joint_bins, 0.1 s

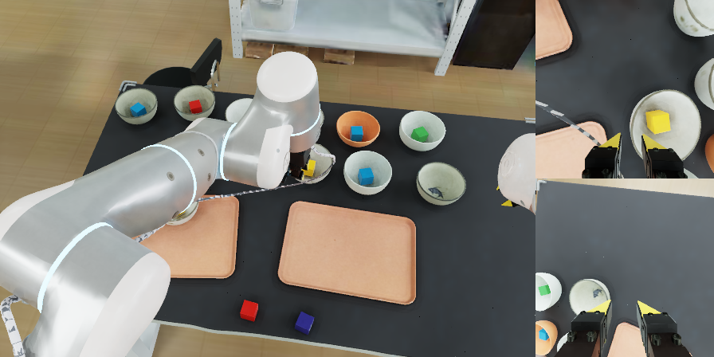R joints 70 -40 -80 112 3 44 69, 648 -433 177, 25 6 -97, -93 -25 -26, 25. L joints -44 -79 51 75 -16 48 -84, 716 -14 93, 24 -6 -97, 94 -25 25, 25. Camera 89 -15 940, 57 7 -82, 13 -99 0

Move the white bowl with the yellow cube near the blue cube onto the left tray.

128 128 128 128 128 128 128 75 129 127 128 127 128 129 128 75
